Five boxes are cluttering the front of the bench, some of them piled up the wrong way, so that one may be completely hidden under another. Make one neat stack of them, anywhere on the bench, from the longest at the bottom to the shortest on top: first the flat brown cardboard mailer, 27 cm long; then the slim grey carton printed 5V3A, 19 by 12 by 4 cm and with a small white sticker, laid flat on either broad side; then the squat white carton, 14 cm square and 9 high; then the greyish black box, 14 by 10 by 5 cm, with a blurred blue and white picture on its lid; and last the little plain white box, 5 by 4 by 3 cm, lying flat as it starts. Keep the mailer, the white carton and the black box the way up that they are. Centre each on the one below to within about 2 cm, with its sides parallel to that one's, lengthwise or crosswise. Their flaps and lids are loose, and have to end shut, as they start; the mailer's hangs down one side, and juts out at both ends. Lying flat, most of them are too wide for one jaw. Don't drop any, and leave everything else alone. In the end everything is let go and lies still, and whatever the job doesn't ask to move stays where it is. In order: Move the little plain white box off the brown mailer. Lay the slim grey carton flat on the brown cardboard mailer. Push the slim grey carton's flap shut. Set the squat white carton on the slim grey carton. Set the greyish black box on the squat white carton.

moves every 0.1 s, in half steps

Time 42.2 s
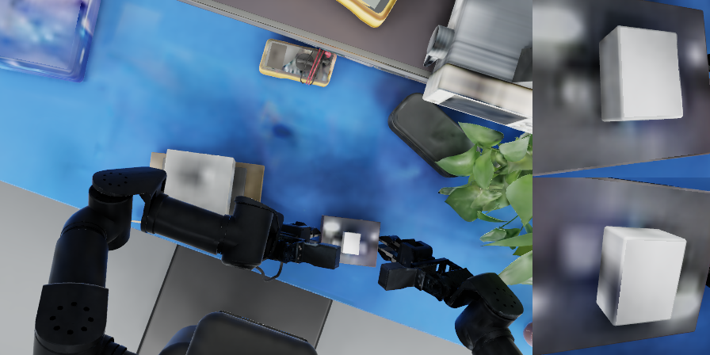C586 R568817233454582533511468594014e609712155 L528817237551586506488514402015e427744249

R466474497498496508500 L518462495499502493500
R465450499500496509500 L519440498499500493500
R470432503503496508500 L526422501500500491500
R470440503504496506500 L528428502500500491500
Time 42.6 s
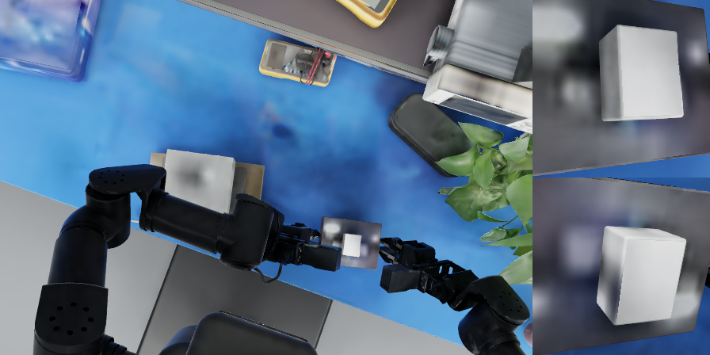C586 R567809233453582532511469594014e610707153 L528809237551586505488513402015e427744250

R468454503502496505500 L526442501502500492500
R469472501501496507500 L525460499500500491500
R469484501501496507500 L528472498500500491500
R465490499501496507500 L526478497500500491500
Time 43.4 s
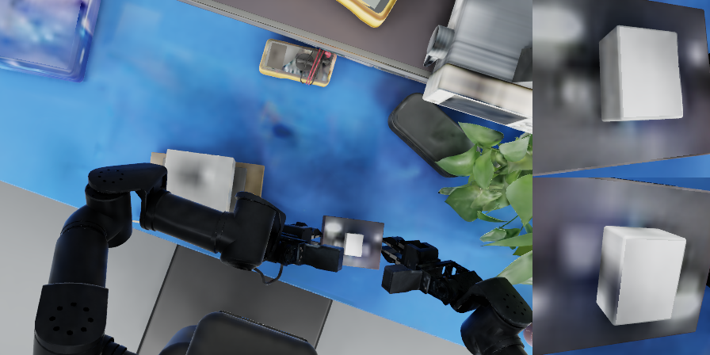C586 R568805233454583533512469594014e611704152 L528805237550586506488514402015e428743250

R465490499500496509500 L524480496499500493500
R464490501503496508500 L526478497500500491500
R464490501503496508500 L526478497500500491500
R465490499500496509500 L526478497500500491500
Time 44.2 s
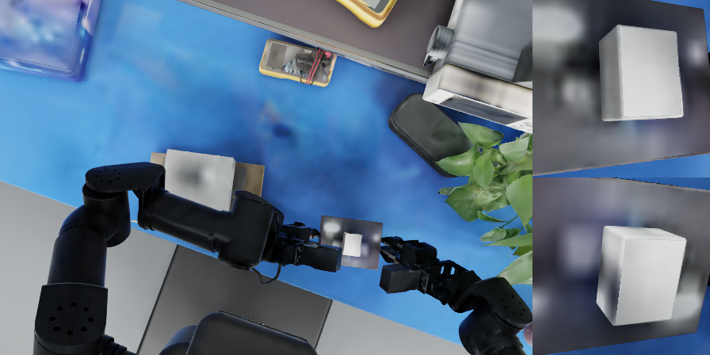C586 R566804233455583532511469594014e611703152 L527804237550586506488514402015e427743250

R422432516502496510500 L482424514500502491500
R407418520502496510500 L467412522500500491500
R399410526503494508500 L460406523500500491500
R391410526505494509500 L452410526502500492500e443454531
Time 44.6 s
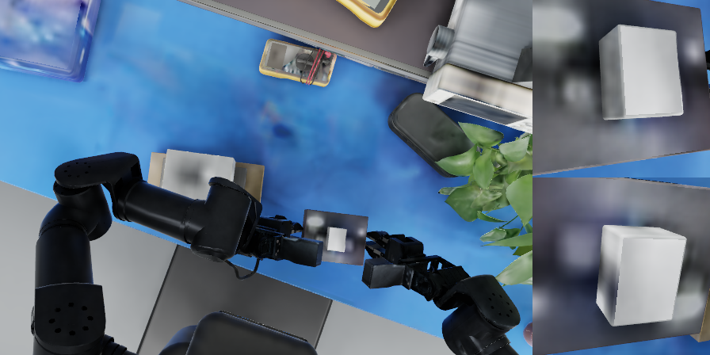C586 R554790237455583532512470595014e611702153 L514789241550586504487513402015e416738254

R387416529505494509500 L449414529502500492500e435442534
R381420528505492509500 L443420531502500492500
R379422531505492509500 L441424532502500490500
R384434525504492511500 L448438526502500492500
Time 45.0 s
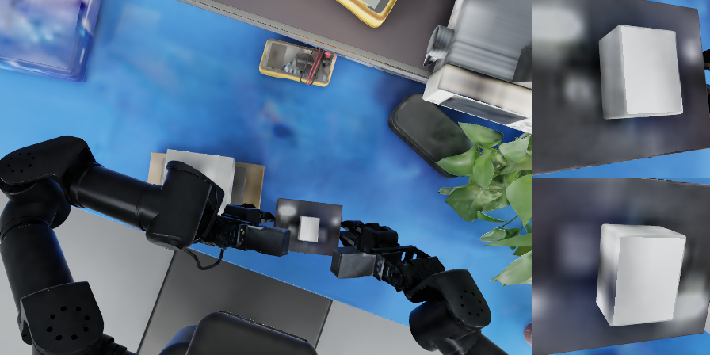C586 R538778244456584532513470595014e610709160 L499776247551586505487513402015e400726258

R394442523506492510500 L456446523502500492500e425428504
R401448517505492509500 L463452518500500491500e430428498
R400452515505490509500 L458458518501502494500
R397454516505490509500 L456460519501502494500
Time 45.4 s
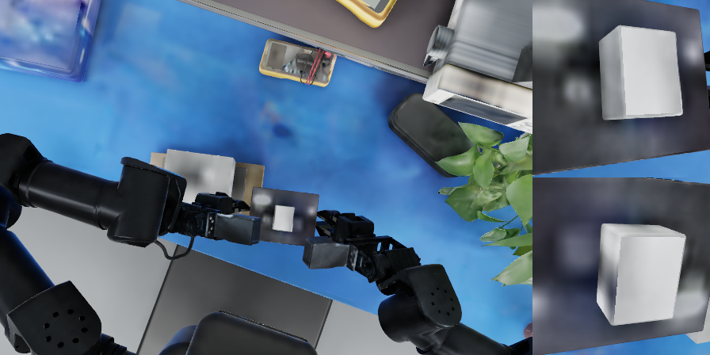C586 R526771249456583533514470594014e605720171 L486770252550586505487513402015e385712255

R401458513505490509500 L457462515502502492500
R402460516503490508500 L457464517502502492500
R401464513503490508500 L453468515499502493500
R403466514504490506500 L455470516501502494500
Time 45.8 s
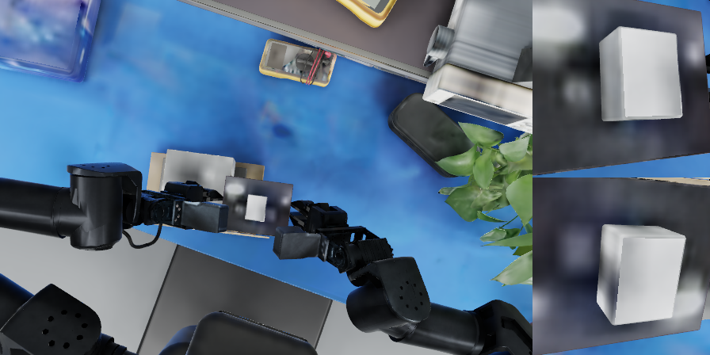C586 R514767253455583534514469594014e599727184 L475766256551586505488513402015e372699246

R404472512502490505500 L454474514501502494500
R403476514502490505500 L451478515501504494500
R406478511502490505500 L452482513501504494500
R406486511502490505500 L452490513499502493500
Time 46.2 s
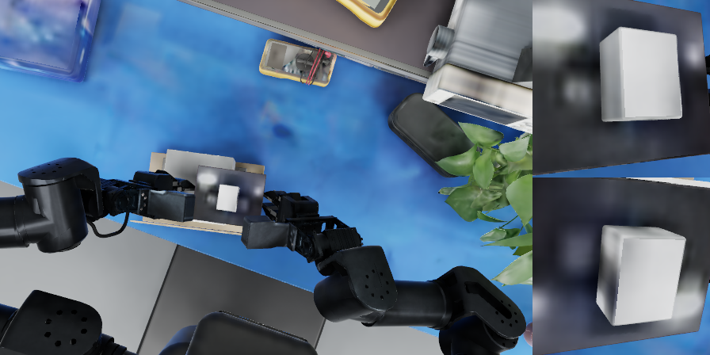C586 R499764258455582534514469594014e587731200 L460763262551586506488514402015e362683231

R405494513502490505500 L449498514499502493500
R412496509500490504500 L453500511498504495500
R427502505500492504500 L466508506
R439508502503492504500 L480512504e502476492
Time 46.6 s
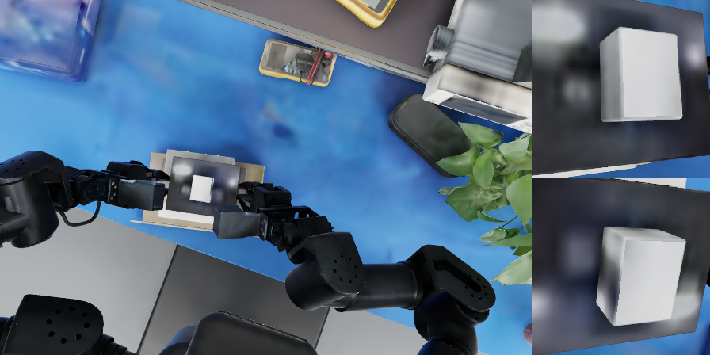C586 R488765262454582534513468594014e577733209 L448765266552585506488514402015e359674222

R448510498501492503500 L489512499498502495500e503482499
R453508498500492504500 L495508497
R462500495500494504500 L504500497501504494500
R468502492501494503500 L512502494501504494500
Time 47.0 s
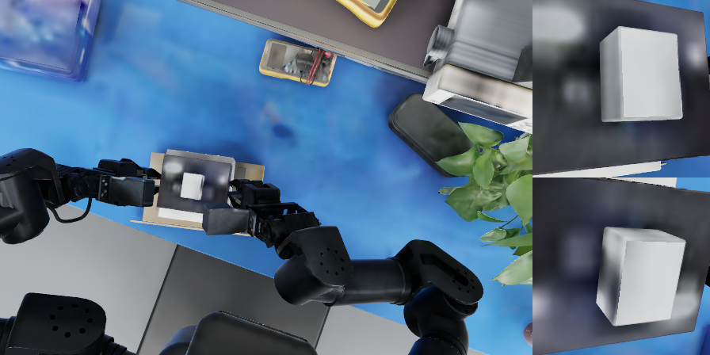C586 R483768263454582534513468594014e573735210 L444768267551586506488514402015e360672222

R471504491501494503500 L514504493500504496500
R473506492500494504500 L517504492498504495500
R473504492500494504500 L519502493499504493500
R473502492501494503500 L519502493501504494500
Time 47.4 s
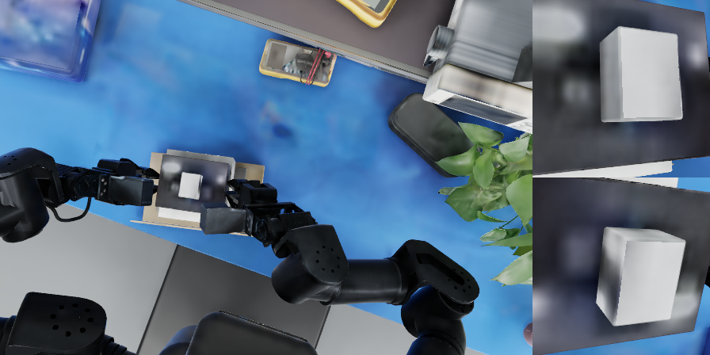C586 R482770263454582534513468594014e573735210 L443770267551586505488513402015e360672222

R475500493501494503500 L521498492501504494500
R476500491501494503500 L522498491499504493500
R476500491500492504500 L524500491499506493500
R477498492500492504500 L524498491499506493500
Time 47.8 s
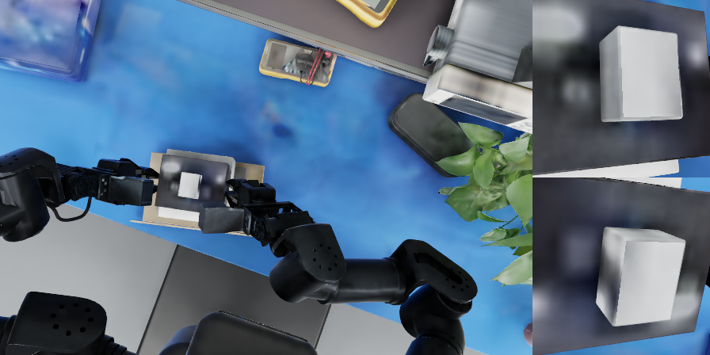C586 R482772264454582534513468594014e572736210 L442772267551586506488514402015e360673223

R478494490500494504500e491510496 L524494491499504493500
R478492490500494504500e488510497 L524492491499504493500
R476492489500494504500 L524492491501504494500
R476492489501494503500 L524492491501504494500
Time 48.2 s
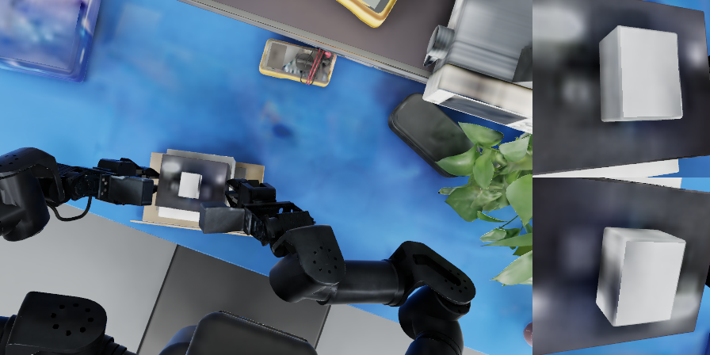C586 R482772264454582534513468594014e572737209 L442772267551586505487514402015e360673223

R478492490501494503500 L524492491499504493500
R478492490500494504500 L524492491499504493500
R476492489500494504500 L524492491499504493500
R476492489500492504500 L524492491499504493500
R478492490500492504500 L525492490499504493500
R478492490500494504500 L525492490501504494500
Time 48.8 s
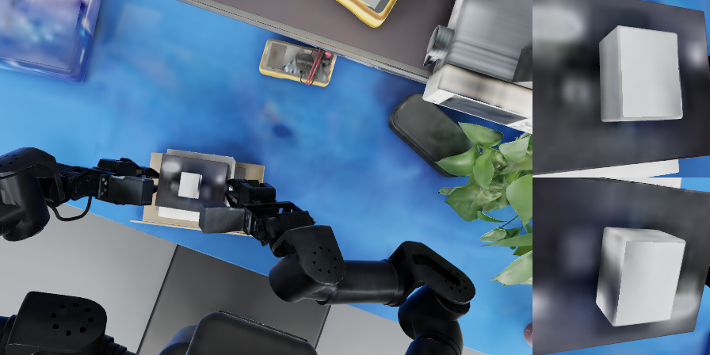C586 R482772264454582534513468594014e572737209 L442772267551586505488514402015e360673223

R478492490501494503500 L524492491501504494500
R478492490501494503500 L524492491499504493500
R480492491501494503500 L522492491499504493500
R482494491500494504500 L519492492501504494500
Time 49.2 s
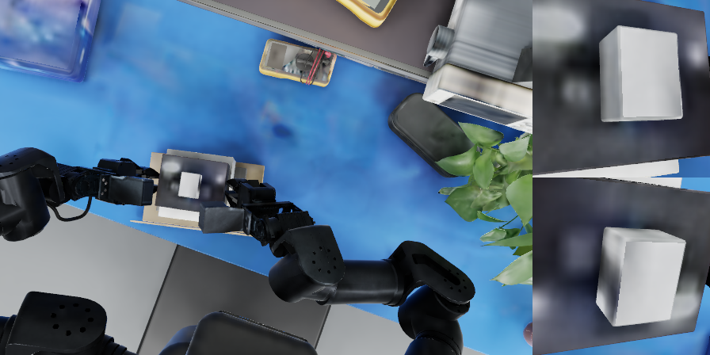C586 R482772264454582534513468594014e572737209 L442772267551586506488514402015e360673223

R486496491501496503500 L514494493500502496500
R492498494 L509496495
R501500494500498500500 L499496497499502497500
R509502495 L491496500500500500500
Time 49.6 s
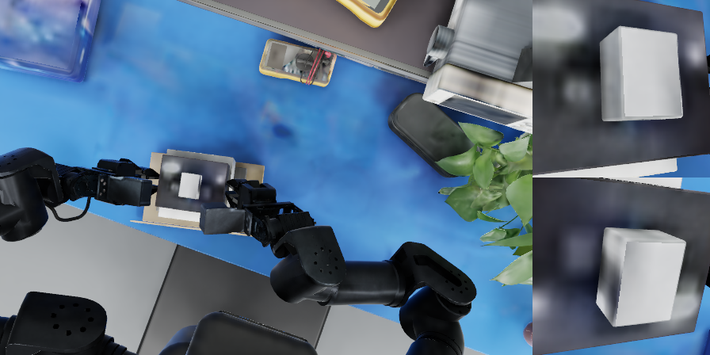C586 R482772263454582534512467594014e573737208 L442772267552585505487514402015e360672222

R523496493 L479492503
R535492492498502499500 L468488507
R551484486 L447484515
R565480480 L432482521
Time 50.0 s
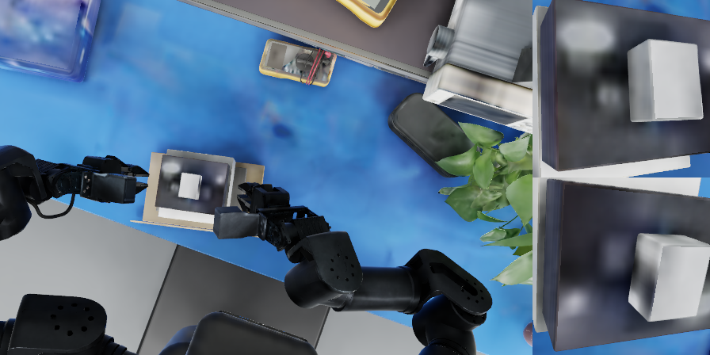C586 R490769261454582534513468594014e579735204 L434769269552585505487514402015e360667219

R575484478 L424484526
R575488476 L425488527
R556494480 L442492519
R537496487 L460496514
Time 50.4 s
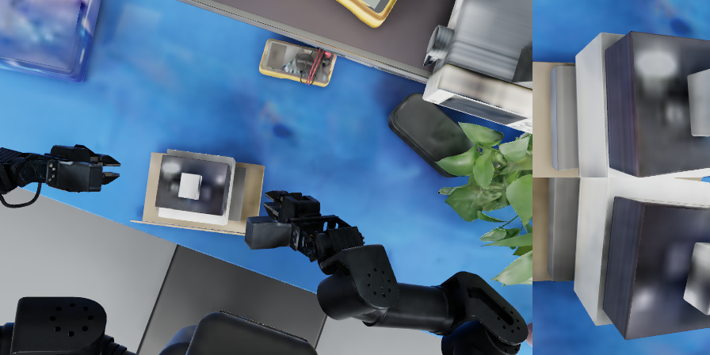C586 R502767257454582535513468594014e590731196 L422766273552585506488514402015e360663215

R517498492 L481498507
R506500496 L494500504
L501498498
hold
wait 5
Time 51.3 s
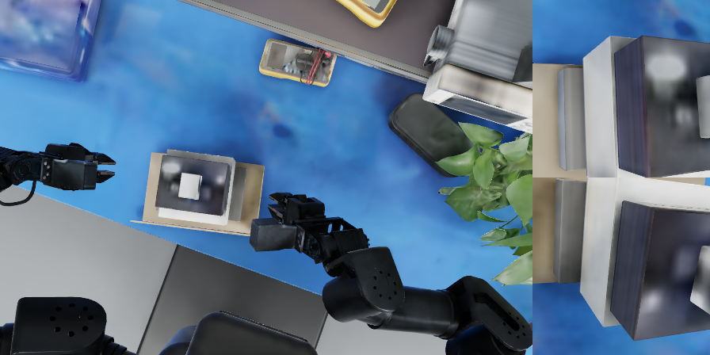C586 R504767257454582534513468594014e591731194 L420766274551586506488514402015e360663214

R500500500500500500540 L500500500500500500540
R500500500500500500540 L500500500500500500540
R500500500500500500540 L500500500500500500540
R500500500500500500540 L500500500500500500540
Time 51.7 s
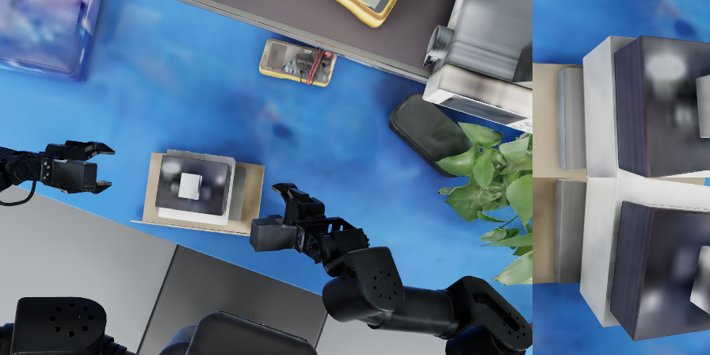C586 R504767257454582534513468594056e591731194 L420766274551586506488514402056e360663214

R500500500500500500540 L500500500500500500540
R500500500500500500536 L500500500500500500537
R500500500500500500521 L500500500500500500522
R500500500500500500509 L500500500500500500510
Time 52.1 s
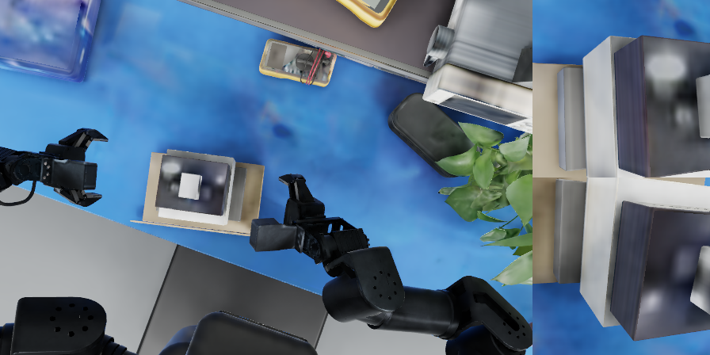C586 R504767257454582534513468594105e591731194 L420766274551586506488514402105e360663214

hold
hold
hold
hold
